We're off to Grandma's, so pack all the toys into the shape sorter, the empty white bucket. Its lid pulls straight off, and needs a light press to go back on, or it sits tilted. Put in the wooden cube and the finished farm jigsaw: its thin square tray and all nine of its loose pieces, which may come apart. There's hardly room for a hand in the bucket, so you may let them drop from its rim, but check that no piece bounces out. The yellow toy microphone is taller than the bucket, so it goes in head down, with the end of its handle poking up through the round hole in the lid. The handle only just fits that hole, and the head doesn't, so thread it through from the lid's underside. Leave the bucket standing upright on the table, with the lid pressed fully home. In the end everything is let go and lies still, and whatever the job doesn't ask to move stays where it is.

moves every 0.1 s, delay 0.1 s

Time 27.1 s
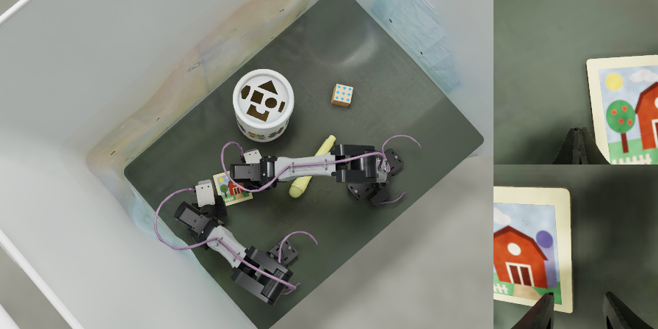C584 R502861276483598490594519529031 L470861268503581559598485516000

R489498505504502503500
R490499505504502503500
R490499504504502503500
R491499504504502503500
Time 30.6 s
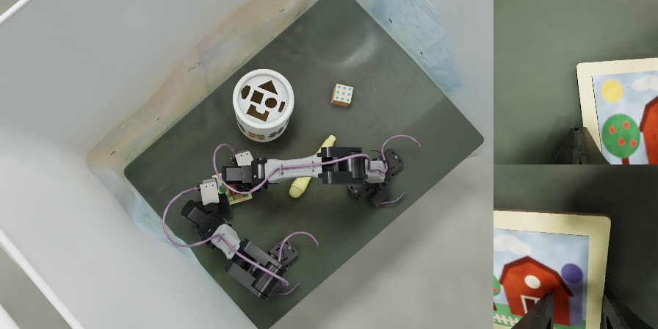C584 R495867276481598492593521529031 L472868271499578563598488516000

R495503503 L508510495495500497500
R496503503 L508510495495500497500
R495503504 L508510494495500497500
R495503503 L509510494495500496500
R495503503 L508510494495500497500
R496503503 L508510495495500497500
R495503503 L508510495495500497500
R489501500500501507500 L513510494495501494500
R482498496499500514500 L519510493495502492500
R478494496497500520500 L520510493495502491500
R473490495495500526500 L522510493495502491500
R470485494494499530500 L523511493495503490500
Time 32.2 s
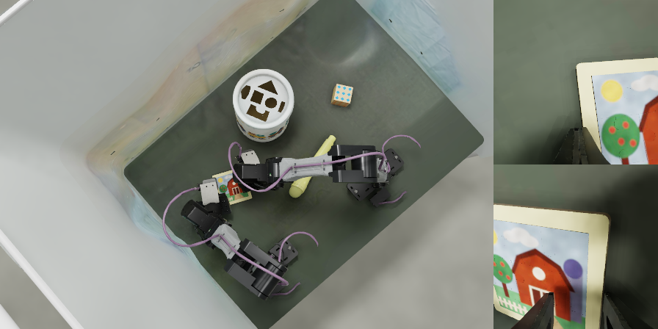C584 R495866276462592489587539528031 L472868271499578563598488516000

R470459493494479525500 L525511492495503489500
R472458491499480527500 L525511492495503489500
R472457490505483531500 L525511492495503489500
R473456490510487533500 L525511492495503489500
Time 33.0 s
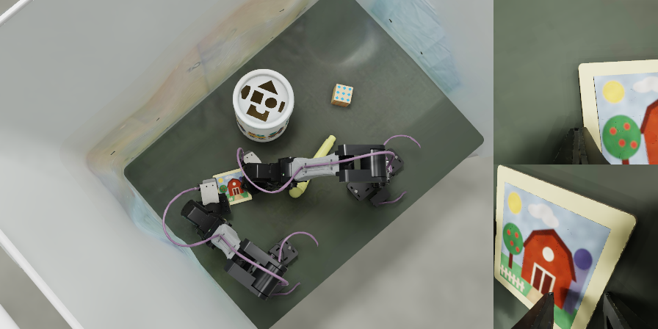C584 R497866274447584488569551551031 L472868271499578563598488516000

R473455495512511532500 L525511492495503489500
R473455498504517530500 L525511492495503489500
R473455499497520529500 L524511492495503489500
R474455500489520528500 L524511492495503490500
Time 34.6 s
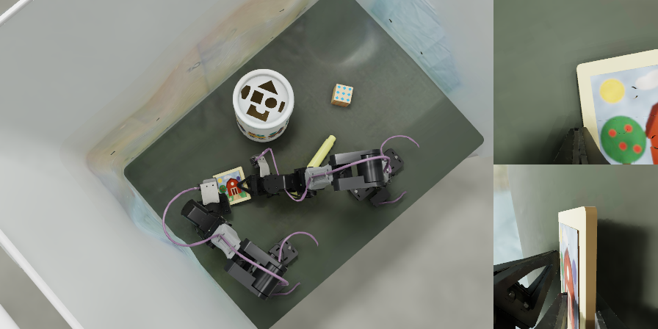C584 R492861274416555501554582517014 L472868271500578563598487516000

R496490499497498508500 L504508494495499498500
R497489500497498507493 L504508494495499498500
R498490500498499506493 L504508494495499498500
R500493500498499505500 L504507493495499498500
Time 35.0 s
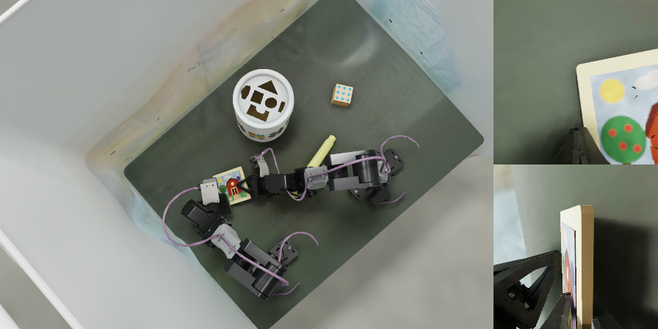C584 R491860274414551500550585516007 L472868271500578562598487516000

R505501500 L503506493496499497500
R505499500499499501495 L498499492496499497500
R506497501499499501495 L492491490496499497500
R507488501498499506500 L486486489496499498500
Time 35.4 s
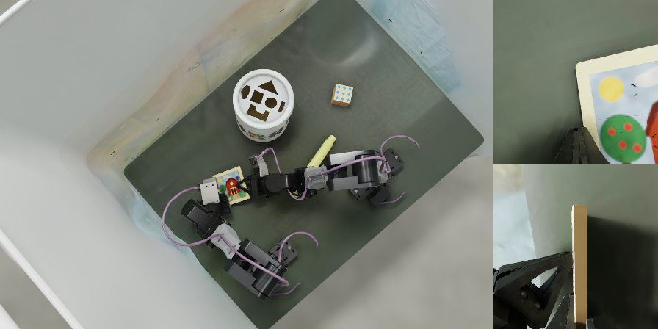C584 R490859274412548500547587515005 L473868271501579561598486516000

R509480502496499511500 L480481490
R509472502494499516500 L473477495501501503500
R505464502493499521496 L469474498503501505500
R500455501493499525496 L469472500504502505500
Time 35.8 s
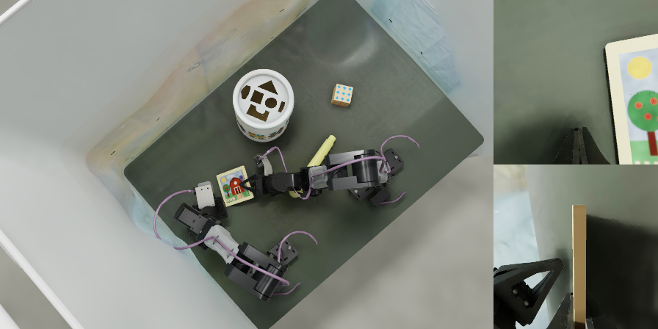C584 R494859275410544499544589514004 L470865266505583556596481519000

R498450500493498527496 L470473500504502505500
R498458499494498522496 L477479502505502504500
R498466499496498517496 L484485504505502504500
R498473499497498512496 L490490505504502503500
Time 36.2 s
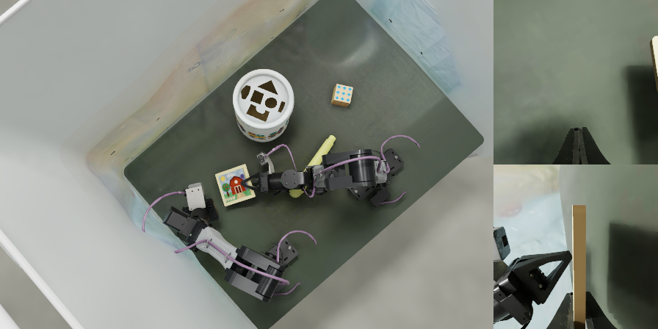C584 R494852275404529497529595509004 L464860265504583556597483518000

R499479499498499509496 L490491506504501504500
R500483500498499507496 L487490507505501505500
R500485500499499506496 L486490507505501505500
R501485499499498506496 L486490507505500505500
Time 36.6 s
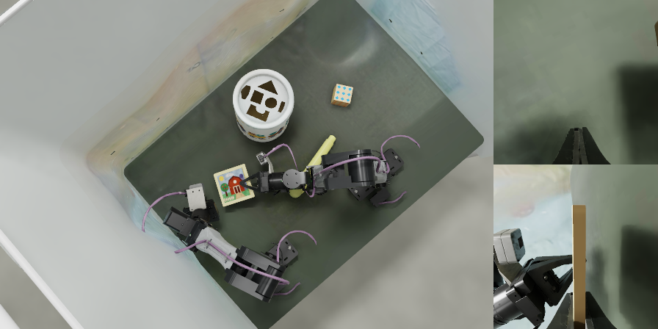C584 R493850275403525497525597508004 L465860264506583555597481518000

R501485499499498506496 L486490507505500505500
R501486499499498506496 L485490508505500505500
R501486500499499506496 L485490508505500505500
R501486500499499505496 L485490508505500505500
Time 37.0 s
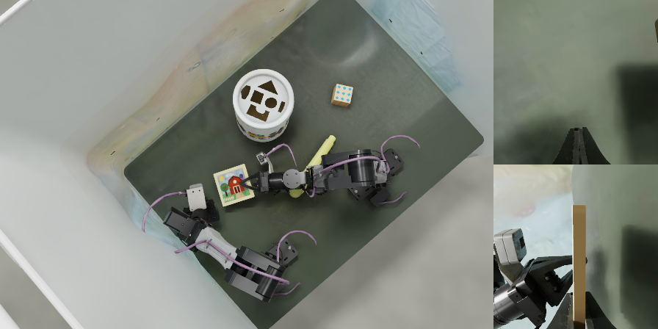C584 R493849275403525497524597508004 L465861264506583555597481518000

R501487500499499505496 L485490508505500505500
R501487499499498505496 L485490508505500506500
R501487499499498505496 L487491507505500505500
R501487499499498505496 L490494505504500504500
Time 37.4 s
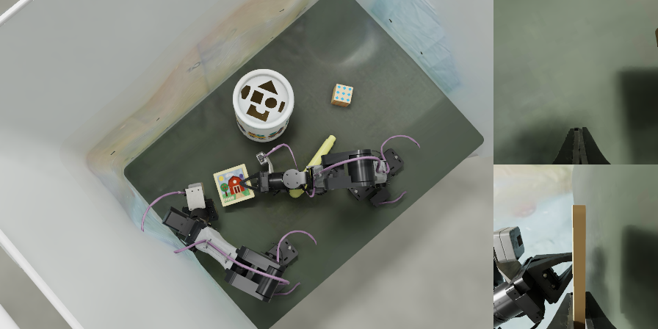C584 R493849275403525497524597508004 L464859265505582556597482517000

R501487500499499505496 L492495503503500503500
R501487500499499505496 L492495503503500503500
R501487500499499505496 L492495503503500503500
R500488500499499505496 L492495503502500503500
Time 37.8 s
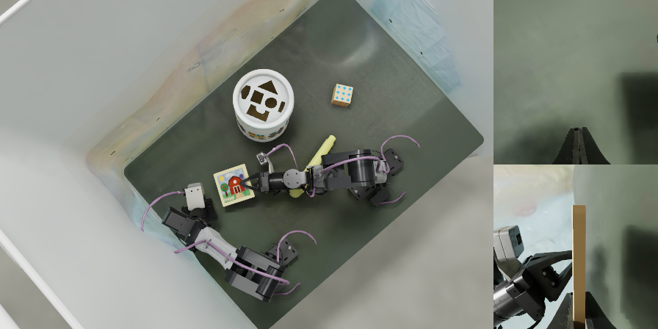C584 R493849275403524497524597508004 L463859265505582557597483517000

R500488500499499504496 L492495503502500503500
R500489500499499504496 L492496503502500503500
R501489501499499504496 L493496502502500503500
R501489501499499504496 L493497502502500503500
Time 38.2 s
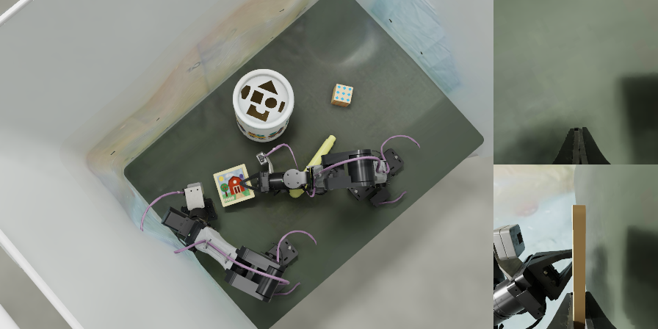C584 R493849275403524497523597508004 L463859265504582557597483517000

R501489500499499504496 L493497502502500503500
R500489500500499504496 L493496502502500503500
R500489500500499504496 L493496502502500503500
R500489500500499504496 L487476504502499503514
R500489500500499504496 L482455507502498504506
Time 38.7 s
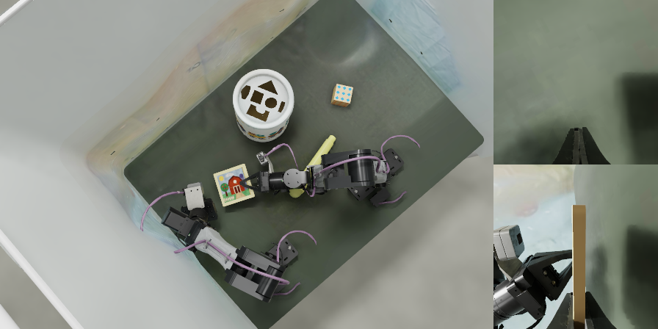C584 R493849275403524497523597508004 L463859265505582557597483517001

R500489500500499504496 L488440521503496506505
R500490500500499504496 L501436531503494507500
R500491500500500503496 L517444539501492505508
R500492500 L522451542500491503506
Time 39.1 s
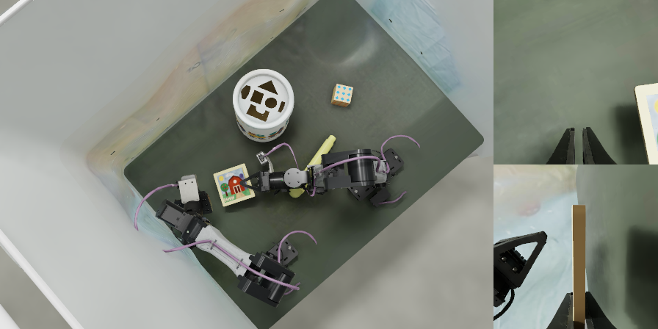C584 R493848275403522496522597507004 L461842273499579561598489517006

R500493499 L519455543500488503509
R500493499 L517456543500487504506
R500493499 L517456545501486504508
R500493499 L517455546502486505505
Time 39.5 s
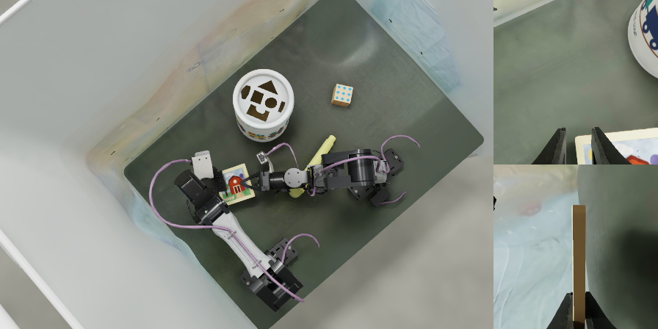C584 R493848275403522496522597507004 L471829289497579561598490518017

R500493499 L516456547502486505508
R500493499 L515461548502486504506
R499494500 L515464548501486504509
R500497500 L516465547501486505506
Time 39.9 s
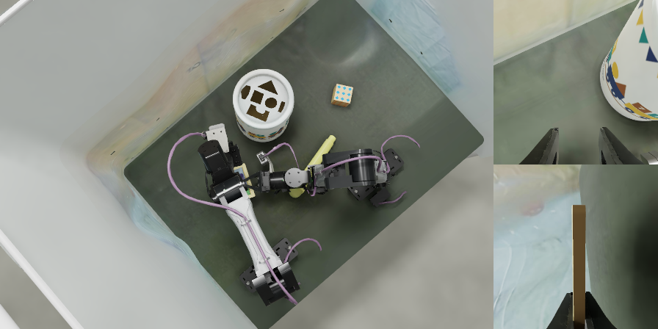C584 R493847275402521496521598507004 L481815306491577563597493522027

L513468540502486506509
L508474531502487506506
L502481521501487505500
L499485517501488504500
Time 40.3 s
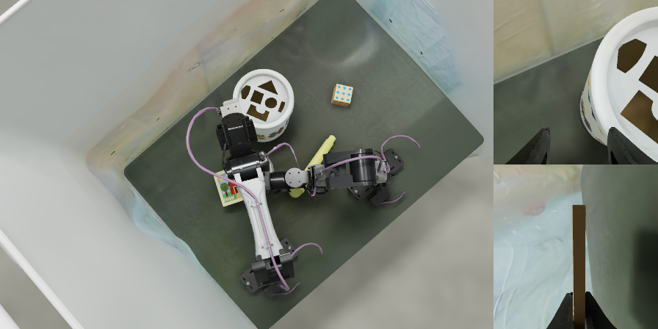C584 R494846275402521496521598507004 L490805319486576563596496527037

L499487515502490504500
L497490510502492504500
L496495509502493504500
L496498509503493504500
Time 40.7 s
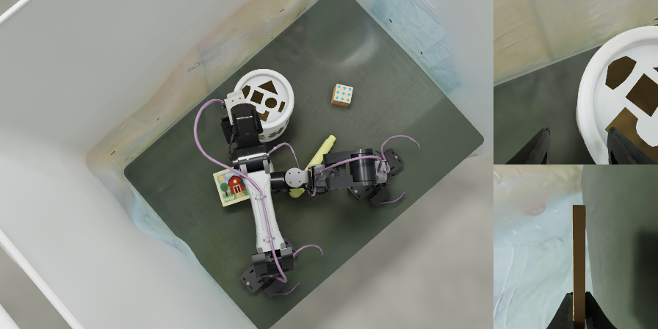C584 R494846275402521496520598507004 L492803323482576562595497532037

L497499511503494504500
L497499512503495504500
L496500513504495504500
L496499514505495504500
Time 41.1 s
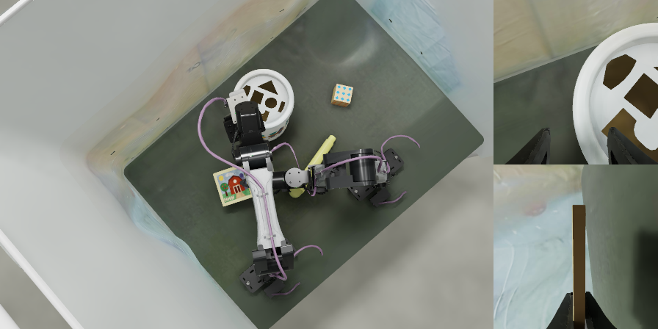C584 R494846275402521496520598507004 L493805324480577560594498533037

L496497513505495504500
L495496511505495504500
L494497509504495504500
L493496508504496504500
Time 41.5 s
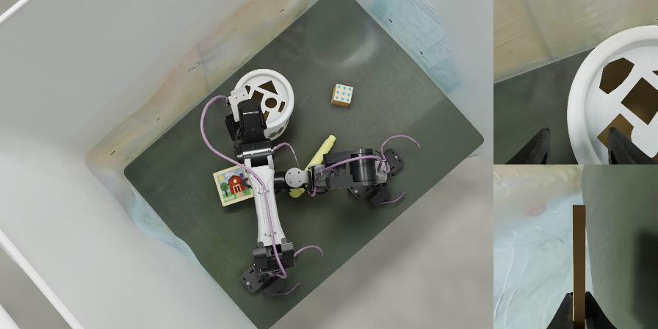C584 R493846275402521496520598507004 L494806325479577561594499534037

L494496508504496504500
L494496508504496503500
L494496508504496503500
L494496508504496503500
L494496508504496503500
L494496508504496503500
L494496508504497503500
L494496508504497504500
